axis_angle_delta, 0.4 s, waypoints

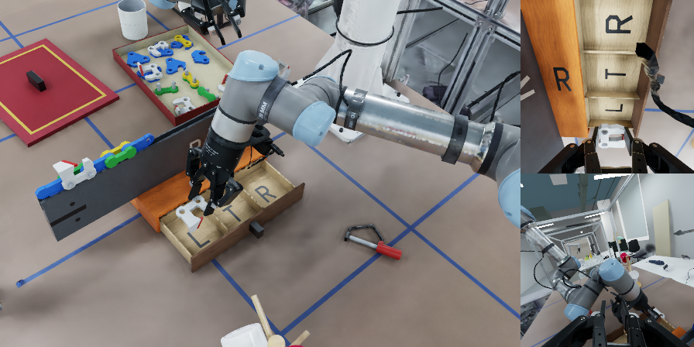R 408 -18 361, 27 93 -23, 89 -34 -31, 30. L 576 110 103, 39 -2 -92, -2 100 -3, 48. Camera 936 621 904, -47 -46 -75, -75 66 7

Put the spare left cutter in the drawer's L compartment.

right position: 0.0 0.0 0.0; rotation: -0.04 -0.96 -0.27 0.3; gripper: 3.0
left position: 0.1 -0.1 -3.0; rotation: 0.79 -0.27 -0.56 2.1; gripper: 0.8
